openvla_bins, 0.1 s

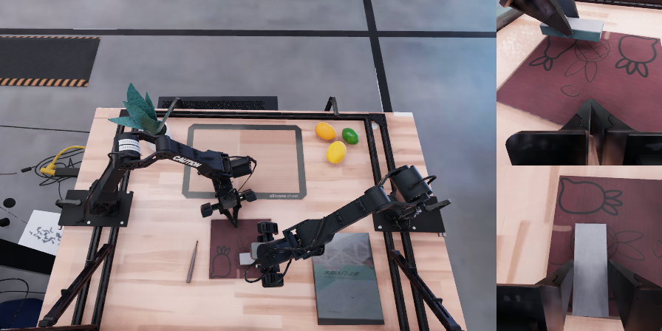R 25 276 930, -55 39 74, -7 -90 42, 33. L -43 187 1001, 28 94 18, -94 30 -13, 0. Camera 1001, 1 -43 -90

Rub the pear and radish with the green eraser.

127 130 130 128 129 130 0 127 128 128 128 128 128 0
